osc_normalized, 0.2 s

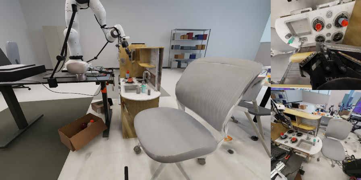R 569 65 388, 36 -5 -93, 13 99 -1, 23. Camera 503 -1257 468, 9 93 -35, 100 -10 0

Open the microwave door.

[-0.176, 0.107, 0.000, -0.001, 0.014, -0.062, 1.00]
